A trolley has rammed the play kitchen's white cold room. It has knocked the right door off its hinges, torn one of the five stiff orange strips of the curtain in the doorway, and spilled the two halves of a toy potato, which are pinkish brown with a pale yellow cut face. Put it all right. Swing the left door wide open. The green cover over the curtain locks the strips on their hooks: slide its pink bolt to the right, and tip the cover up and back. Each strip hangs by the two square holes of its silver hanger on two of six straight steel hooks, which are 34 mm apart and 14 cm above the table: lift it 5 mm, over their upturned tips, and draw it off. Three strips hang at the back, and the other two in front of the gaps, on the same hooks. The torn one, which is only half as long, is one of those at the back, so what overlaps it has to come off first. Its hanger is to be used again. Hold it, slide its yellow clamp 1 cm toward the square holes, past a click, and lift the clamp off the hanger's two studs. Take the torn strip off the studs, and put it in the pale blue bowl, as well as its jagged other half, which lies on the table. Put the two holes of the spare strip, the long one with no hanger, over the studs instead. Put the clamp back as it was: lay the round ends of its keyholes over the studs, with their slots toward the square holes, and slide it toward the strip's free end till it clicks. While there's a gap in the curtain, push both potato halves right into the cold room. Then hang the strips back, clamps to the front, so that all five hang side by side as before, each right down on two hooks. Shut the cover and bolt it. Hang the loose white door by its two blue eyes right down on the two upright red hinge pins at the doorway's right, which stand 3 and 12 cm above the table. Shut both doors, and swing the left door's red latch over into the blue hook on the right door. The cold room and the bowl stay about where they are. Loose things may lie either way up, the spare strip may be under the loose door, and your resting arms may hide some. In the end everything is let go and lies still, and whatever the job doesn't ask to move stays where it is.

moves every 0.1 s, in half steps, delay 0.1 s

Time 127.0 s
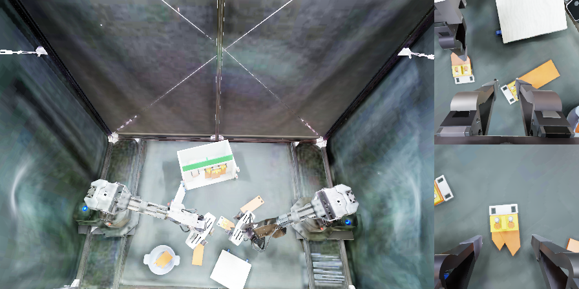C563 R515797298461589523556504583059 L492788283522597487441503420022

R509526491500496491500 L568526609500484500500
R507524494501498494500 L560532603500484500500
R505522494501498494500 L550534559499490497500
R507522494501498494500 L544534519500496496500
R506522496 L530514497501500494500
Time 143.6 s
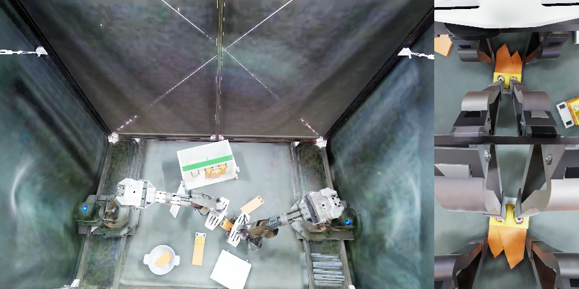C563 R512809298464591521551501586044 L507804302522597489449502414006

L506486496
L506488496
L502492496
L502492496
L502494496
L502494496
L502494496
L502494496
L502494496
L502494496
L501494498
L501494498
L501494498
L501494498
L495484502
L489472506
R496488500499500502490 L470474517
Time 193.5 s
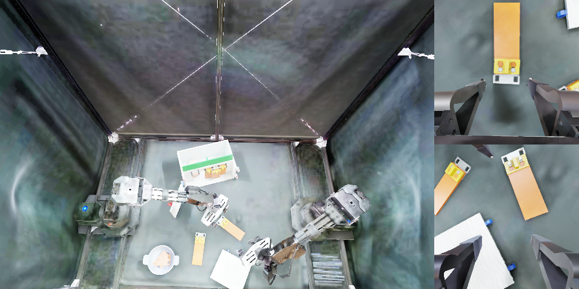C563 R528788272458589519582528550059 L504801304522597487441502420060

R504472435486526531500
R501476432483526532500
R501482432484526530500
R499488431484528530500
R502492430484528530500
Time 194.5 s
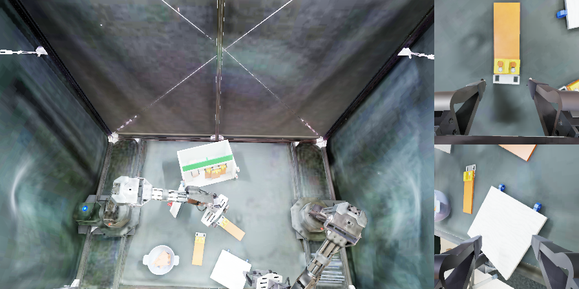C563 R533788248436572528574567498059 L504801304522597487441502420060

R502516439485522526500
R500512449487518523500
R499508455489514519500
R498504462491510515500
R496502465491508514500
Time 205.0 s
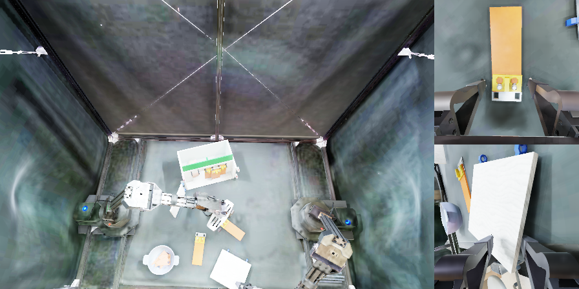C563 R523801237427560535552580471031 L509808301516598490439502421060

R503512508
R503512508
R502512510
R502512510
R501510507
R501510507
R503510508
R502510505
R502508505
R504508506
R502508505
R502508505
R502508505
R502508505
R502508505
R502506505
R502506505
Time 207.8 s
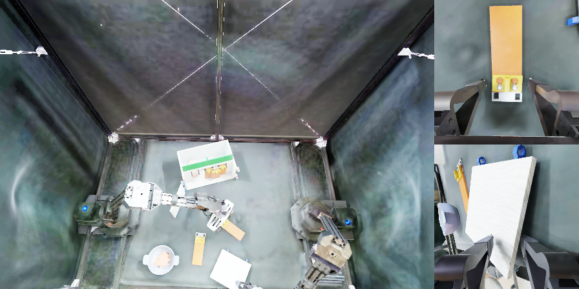C563 R523803238428560535553580473024 L509808301516598491439502421055

R500500500500500500482 L499500502500500500480
R500500500500502500485 L499500502500500500486
R500500500498502499486 L498500499500500500486
R500500500498500499486 L498500499500500500486
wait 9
R505474498506502511490 L493454506505502504490
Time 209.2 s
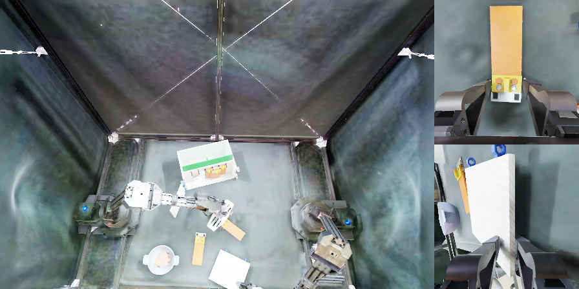C563 R522803238428560535553580473015 L509808301516598491439502421043

R509448495511500523490 L489408508510504507490
R515432492514500531490 L486386520522508510490
R517422483515498534489 L487386527530512512490
R517418482517496534491 L481404531535516514490
R517416482516498536494 L479414535537516515490
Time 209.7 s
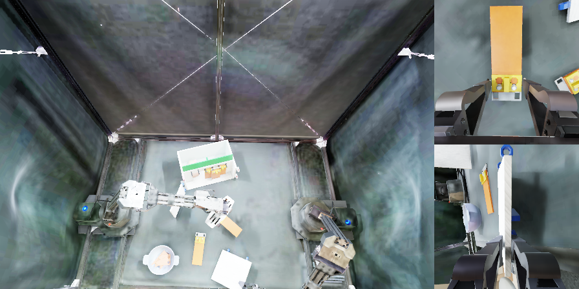C563 R524794239421545541540589480007 L504794305506600503434506425043

R515410483515498538494 L479422535537516515490
R514408480513496537494 L479428535536518517490
R509432482507496528494 L478438538536518517490
R505456485501498516494 L477446535538516518490
R501472487498498510494 L478452538538516518490
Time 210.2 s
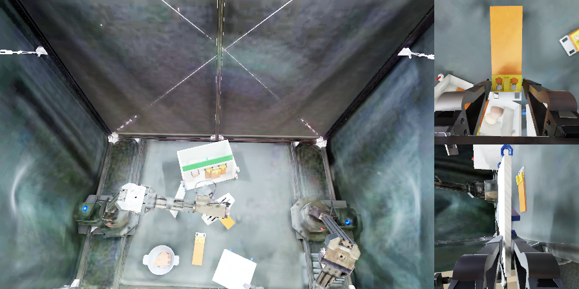C563 R527781238414524544522597491007 L498781313493595530424514436043

R501476487497498507494 L479456536538516518490
R501476487497498507494 L477464535539518521490
R501478487497498507494 L477468535539518521490
R501478487497498507494 L476474537539518521490
R501478487497498507494 L473480538538516522490
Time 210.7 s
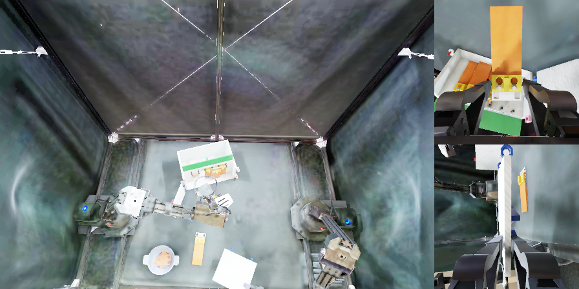C563 R527781238413523545521597491007 L492773321485581557415518451043

R501478487497498507494 L473484538540516523490
R501478487497498507494 L473486538541516521490
R501478487497498507494 L474486536539518521490
R501478487497498507494 L474488536539518521490
R501478487497498507494 L474490536539518521490
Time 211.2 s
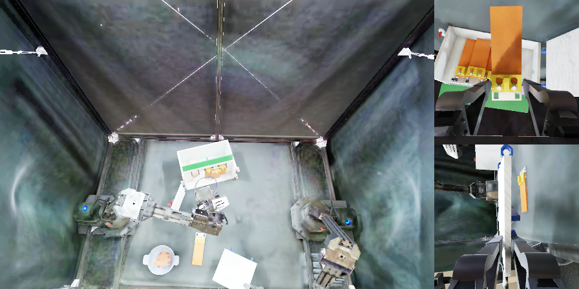C563 R527781238413523545521597491007 L486772329481559579407514467043

R501478487497498507494 L476494537539518521490
R501478487497498507494 L476500537539518521490
R501478487497498507494 L477506535539518521490
R501478487497498507494 L479512536534514516490
R501478487497498507494 L484516534527508513490
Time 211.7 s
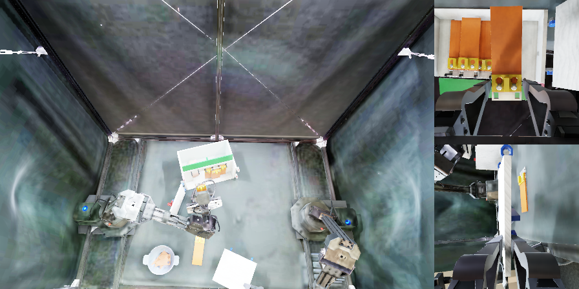C563 R527781238413523545521597491007 L479773337484532593402505482043

R501478487497498507494 L486520529521506512490
R501478487497498507494 L490518526515504509490
R501478487497498507494 L493514525511500505490
R501478487497498507494 L495512524507496503490
R501478487497498507494 L496510522505494503490
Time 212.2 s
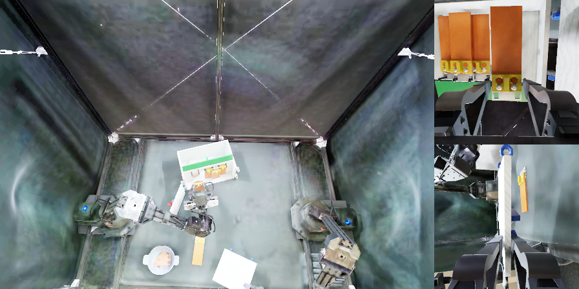C563 R527781238413523545521597491007 L477776342486521597401502486043

R501478487497498507494 L496512522504496502490
R501478487497498507494 L495512520504496502490
R501478487497498507494 L495510520504496502490
R501478487497498507494 L497508516
R501478487497498507494 L499506513
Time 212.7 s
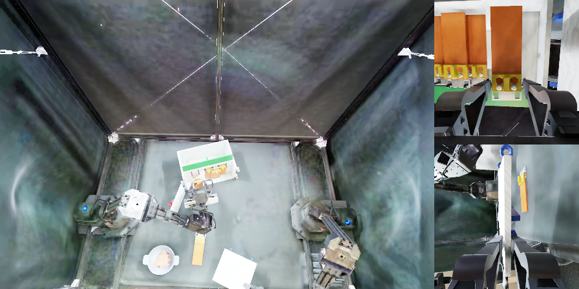C563 R527781238413523545521597491007 L476778345483520596401501483043

R501478487497498507494 L500504509
R501478487497498507494 L501502507
R501478487497498507494 L499502506
R501478487497498507494 L499502506
R501478487497498507494 L499502506
R501478487497498507494 L502502505
R501478487497498507494 L502502505
R501478487497498507494 L500502504
R501478487497498507494 L500500504
R501478487497498507494 L500500504
R501478487497498507494 L500500504
R501478487497498507494 L500500504
R506468501491506496494 L497504512502496501490
R511456514483516483494 L491506518502492501490
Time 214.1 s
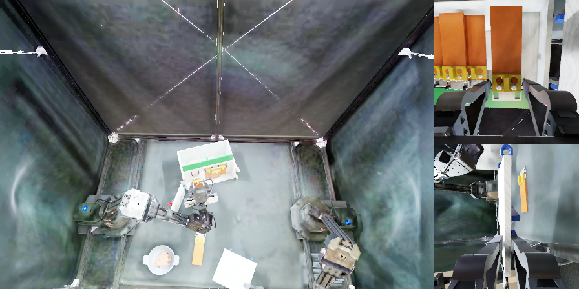C563 R527781238414524545522597491007 L476779346483520597402501483043

R512450526479522475494 L492506516504492502490
R511450527476524471494 L495504511
R511456529476522471494
R511458527474520470494
R511462529475520468494
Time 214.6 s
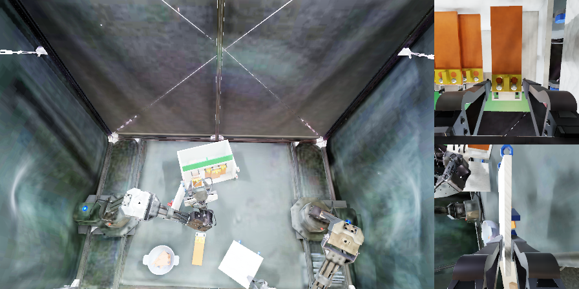C563 R531775245430549553541587474007 L474779348480519596402500480043

R512466530475520468494
R512470530473518468494
R511470527473516468494
R511472527471514469494
R511474529470514470494
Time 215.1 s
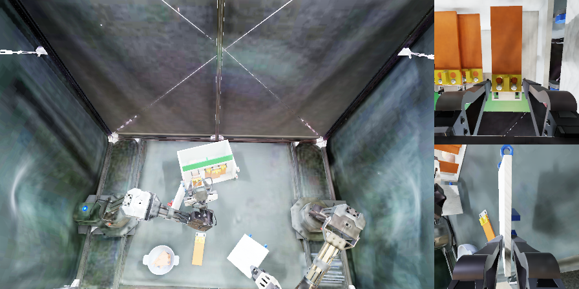C563 R534771253455574550558566453007 L474779348479518596402500479043

R511476529470514470494
R511478529468514469494
R510478527467512471494
R510480527464512472494
R511484527463512476494
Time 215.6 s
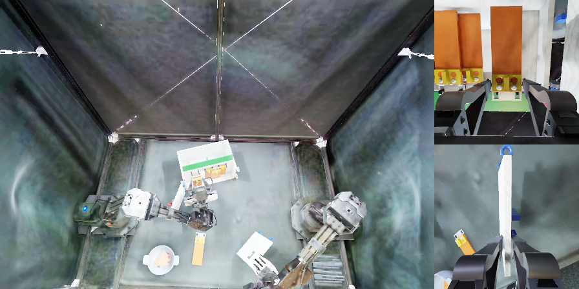C563 R538769262482592534566537435007 L474779348479518596402501479043

R512486530463512476494
R514492531463512476494
R516496532463512476494
R516498532462514478494
R517498530460516481494
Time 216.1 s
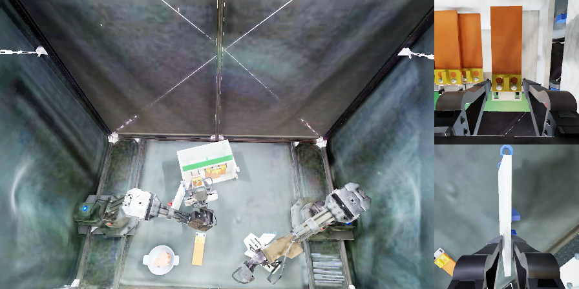C563 R540767269502600507563504422007 L475779348479518596402501479043

R515500529459516483494
R514500526458516485494
R514504526460520486494
R514504526459520488494
R513504524458522491494
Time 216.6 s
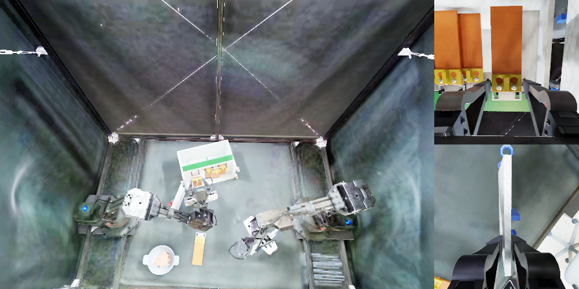C563 R544768277513596476550473418007 L475779348479518596402501479043

R511506523459522494494
R509506522461524495494
R510506520460526497494
R510506520461528497494
R509506519462528500494
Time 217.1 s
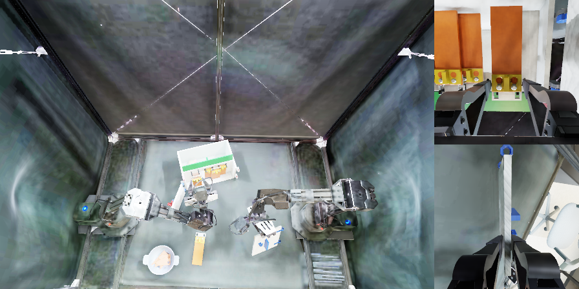C563 R546770284508584446532447422007 L475779348479518596402501479043

R507508519462530500494
R505508518464530501494
R506508516464532501494
R508508517465532504494
R505508518467534504494
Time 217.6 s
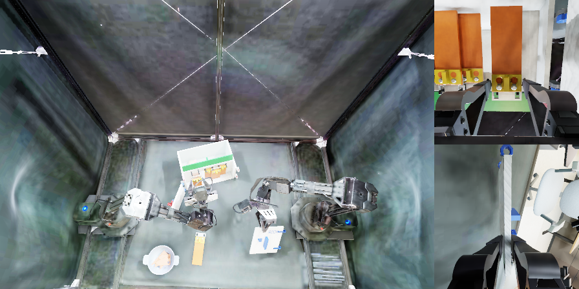C563 R548772289492568427514428432007 L475779348479518596402501479043

R505508518467534504494
R503510517468536503494
R503510517468536503494
R503514517469536501494
R503514517469536501494
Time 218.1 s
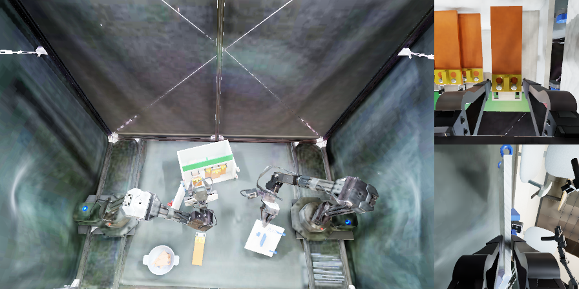C563 R549775294467550420499415447007 L475779348479518596402501479043

R503516517471536502494
R503516517471538500494
R501516516471536500494
R503514512476530500494
R502512510478524499494
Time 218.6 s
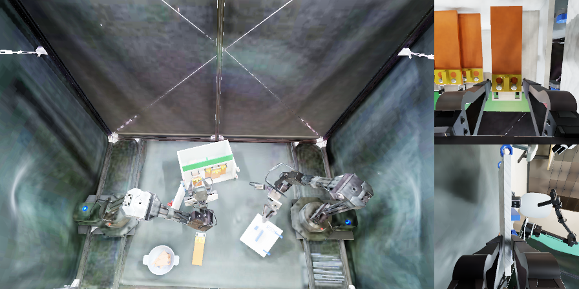C563 R550778299444536425486407466007 L475779348479518596402501479043

R503510508480522500494
R501510507482520500494
R501510507482522500494
R502508505484518501494
R502504501488510501494
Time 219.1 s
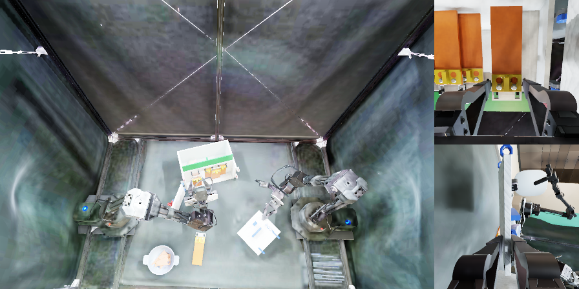C563 R550781302432528433481404479007 L475779348479518596402501479043

R501502498493502501494
R501500494
R501498494
R501498494
R501498494
R501498494
R501498494
R501498494
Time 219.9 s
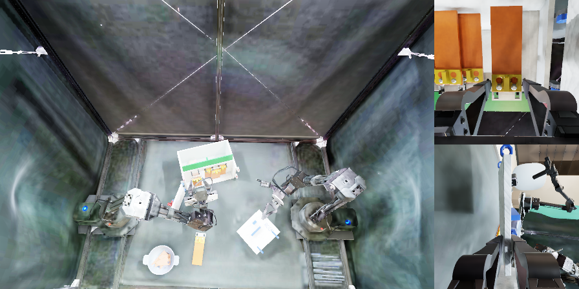C563 R550782303429527434480404482007 L475779348479518596402501479043

R501498494
R502498496
hold
hold
hold
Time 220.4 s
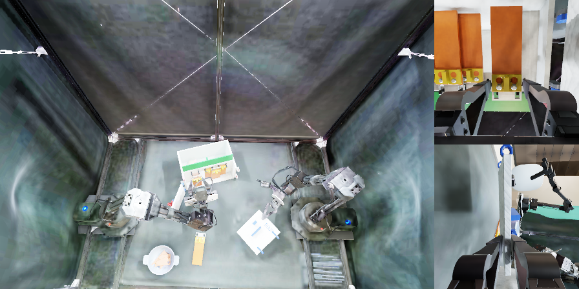C563 R550781302430525434481403484007 L475779348479518596402501479043

hold
L497500505
L497500512498498499490
L494500513
L492498516500496500490
L491498515500494500490
L491498514
L493496510
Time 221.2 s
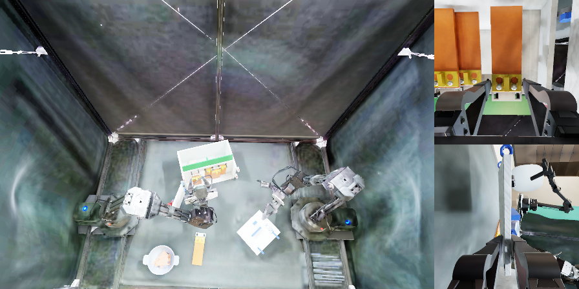C563 R550781302430525433481403484007 L474780350477519596403501477043

L496496505
L496496503
L496496503
L496496503
L496496503
L496496503
L496496503
L496498503
L498498504
L499498502
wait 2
L498498508
L499498513
L499498513
L498500508
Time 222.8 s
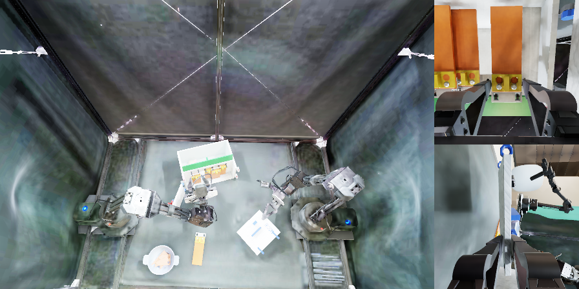C563 R550781302430525433481403484007 L473780352476519595403501476043

hold
L505498494
L505498494
L505498494
L505498494
L505498494
L503498495
L502498496
L502498496
L502500496
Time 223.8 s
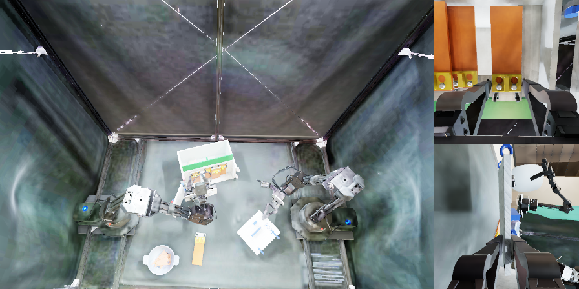C563 R550781302430525433481403484007 L473779353476519595403501475043

L502500496
L502498496
L502498496
L502500496
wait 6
L497500505
L497502512
L494500517
L494502517500500500490
L494506517
L496510514
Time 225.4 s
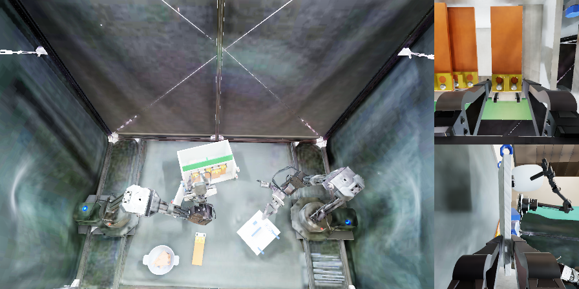C563 R550781302430525433481403484007 L473780354478519596403500477043

L497508512
L496508509
L497506507
L497506507
L497506507
L497506507
L497506507
L497506507
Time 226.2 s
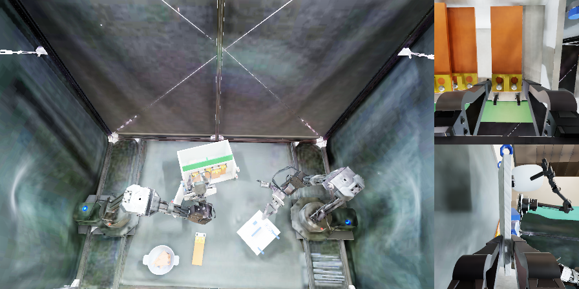C563 R550781302430525433481403484007 L473780355478519596403501477043

L497506505
L499504502
L499504502
L499504502
L500504500
L500504500
L499504502
L500504500
hold
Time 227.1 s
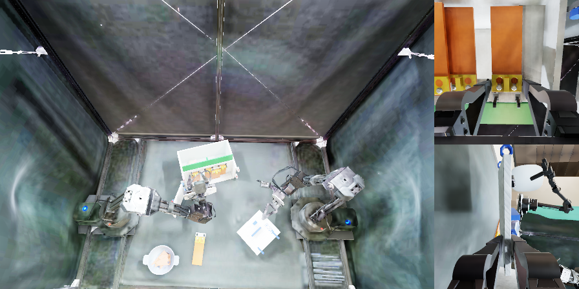C563 R550781302430525433481403484007 L472781355477519595403501476043

hold
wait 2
R495520496504500497494 L500500500500500500516
R493540492506500492494 L500500500500500500516
R492552489508500488494 L500500500500500500512
R492556489510500487494
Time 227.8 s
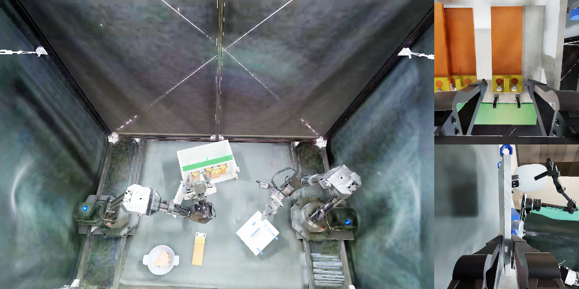C563 R550785302430528434479404481007 L472781356477519595403501476057

R493556488510500487494 L503500495500502500500
R491556487510500487494 L505500489500504500500
R495538491506500492494 L510498460497504501500
R500520496 L516494433
R501508498 L518490429496504500500
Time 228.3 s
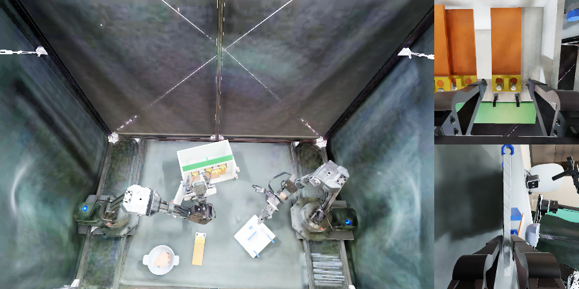C563 R547795300432537436472407476007 L473781353477519595403501477057

R502506496 L516500424480506500500
R504504497 L511510419466508497500
R503504499 L509506443471506495500
R503504499 L510502441468508494500
R503504499 L508508435461508495500
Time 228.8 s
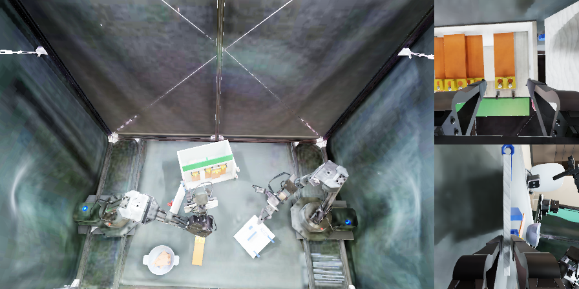C563 R547795300432537436472407476007 L475783339480533592402497480057

R503504499 L510510427455510492500
R503504499 L511510421453510491500
R503504499 L511510419451512492500
L511510421451510492500
L511508421451510492500
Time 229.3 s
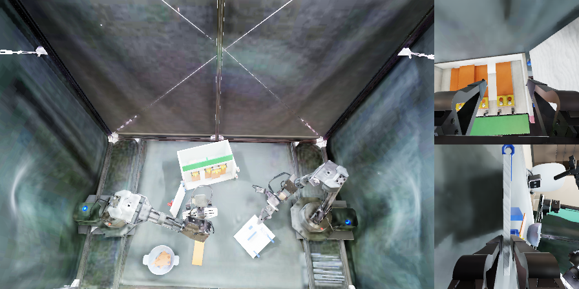C563 R547796300433538437472407475007 L475788325486561578401493487058

L510510418451510492500
L510510418451510492500
L510508417451512490500
L510508417451512490500
L507510419452510493500
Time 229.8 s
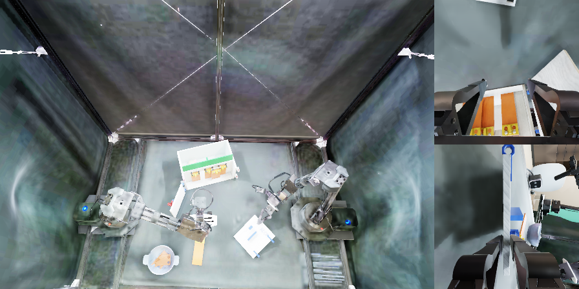C563 R547796300433538437472407475007 L477793309492585553400493495058

L505512418452510495500
L504512420452510495500
L505510423452510493500
L504508425452508493500
L506502450468504494500
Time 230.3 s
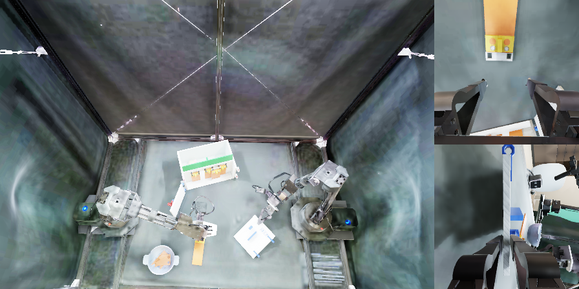C563 R548796300433538437471407475007 L477798292496598521400495505058

L504500453469504494500
L504500453469504494500
L506498454469504494500
L506494468480502495500
L505494471482502496500
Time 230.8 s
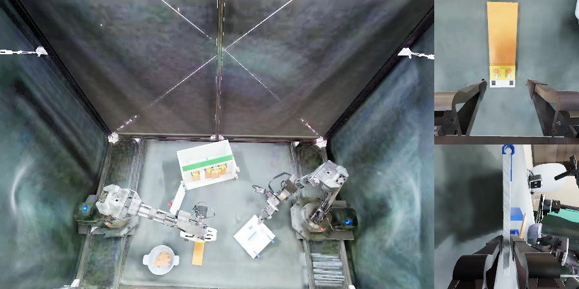C563 R548796300433538437471408475007 L477800283498600500400498509058

L504496473482502496500
L504498473483502494500
L505498476485502495500
L502496477486502496500
L504496478486502496500
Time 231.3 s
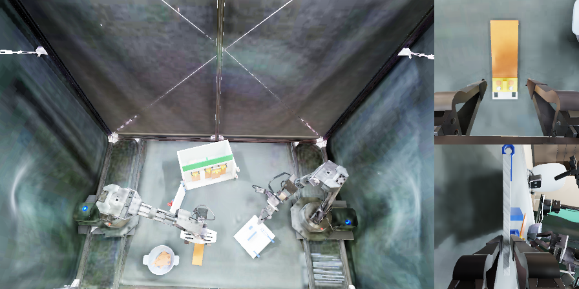C563 R548796300433538437471408475007 L478801278499599490401500511058

L504496478486502498500
L503496484488500497500
L505496489493500497500
L505496494
L503496495
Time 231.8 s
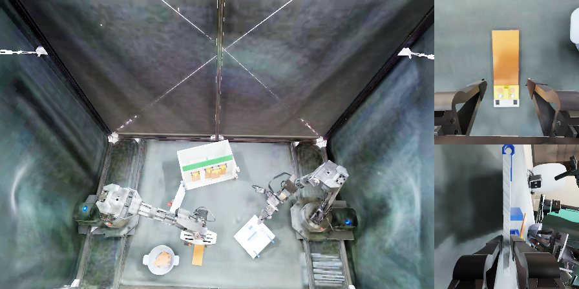C563 R548796300433538437471408475007 L478801276500599484401502512058

L503496495
L503496495
L503494495
L503494495
L503494495
L503494495
L503494495
L502496496
L503496499
L501496498
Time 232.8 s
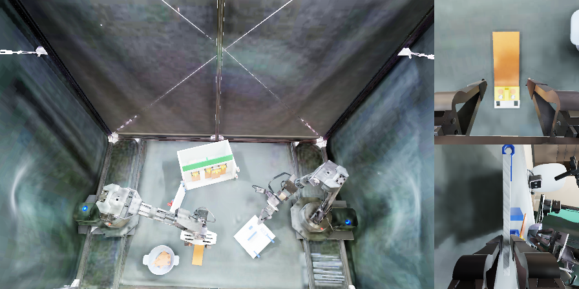C563 R548796300433538437471408475007 L478801275500599483401502512058

hold
hold
L503496499
L503496499
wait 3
R499500502500500500521 L500514500
R500500500500500500521 L500532500
R500512500510500489515 L500542500
R502524501519500478500 L497548501
R502530501526500473500 L497534501
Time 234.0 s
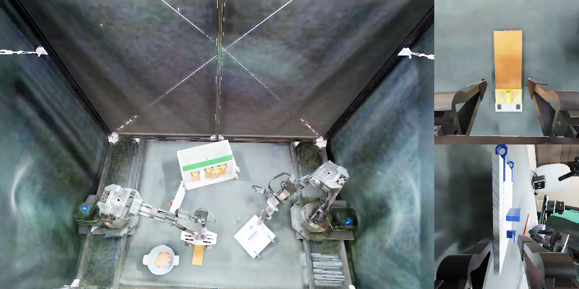C563 R548798299435543438467410472026 L479805275502598482401504512058

R500530504531500472500 L496522500
R504526511526500477500 L496514500
R506520516522500482500 L496512500
R507508523513502491500 L496512500
R510500527508502497500 L496512500
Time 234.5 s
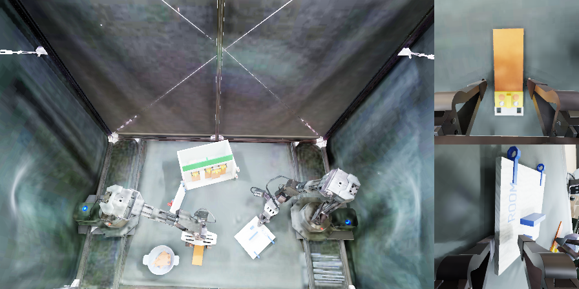C563 R550804300446565446452424456026 L479807275502598482401504512058

R510496527 L496512500
R509496528 L496512500
R508496521 L496512500
R507496519 L496508500
R508496517 L496504500
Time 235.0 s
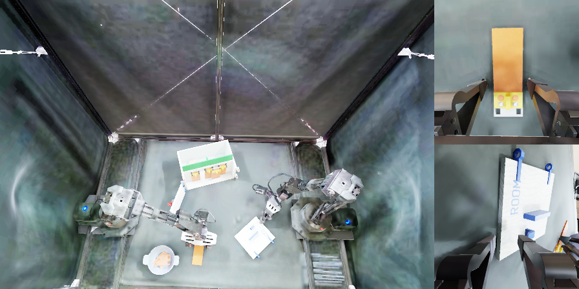C563 R553804303447567448451426454026 L478808275501598483401503512058

R509496518 L498502499
R508496517
R504496511
R499496506
R497498505
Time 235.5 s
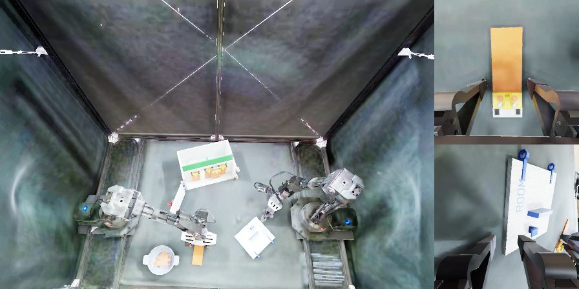C563 R555804306447567448451426454026 L478808275501598483401503512058

R497498505
R497498505
R497498505
R497498505
R497498505
R498498504
R498498504
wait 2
